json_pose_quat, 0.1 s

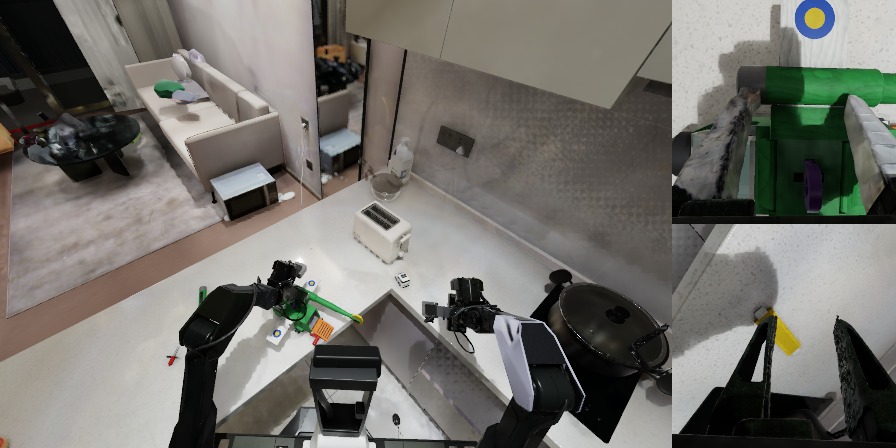R 384 -336 141, 52 -8 -85, 84 -10 53, 33. L 456 154 101, 55 -23 -81, -41 -91 -2, 56. Camera -50 2 966, 70 3 -72, 4 -100 0
{"right": {"position": [0.384, -0.336, 0.141], "rotation": [0.213, 0.720, 0.637, 0.174], "gripper": 0.033}, "left": {"position": [0.456, 0.154, 0.101], "rotation": [0.055, 0.928, -0.205, 0.306], "gripper": 0.056}}

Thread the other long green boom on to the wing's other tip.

{"left": {"position": [0.463, 0.203, 0.122], "rotation": [0.010, 0.926, -0.165, 0.340]}}
